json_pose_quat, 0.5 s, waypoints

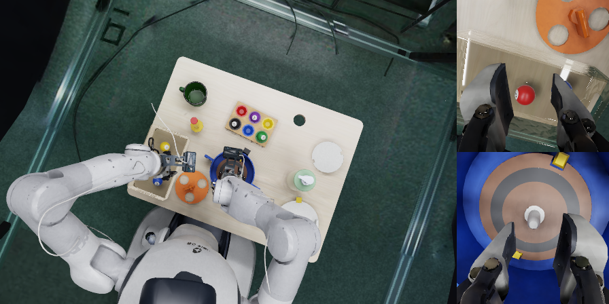R 376 -16 56, 31 6 -95, 17 -98 0, 34. L 325 183 169, 11 -33 -94, -95 -31 0, 34. Camera 334 -13 1535, 8 3 -100, 34 -94 0
{"right": {"position": [0.376, -0.016, 0.056], "rotation": [0.015, -0.984, -0.086, -0.158], "gripper": 0.034}, "left": {"position": [0.325, 0.183, 0.169], "rotation": [0.102, 0.796, -0.580, 0.141], "gripper": 0.034}}

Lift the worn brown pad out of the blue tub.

{"right": {"position": [0.376, -0.015, 0.026], "rotation": [0.014, -0.984, -0.087, -0.156], "gripper": 0.030}, "left": {"position": [0.325, 0.183, 0.168], "gripper": 0.035}}
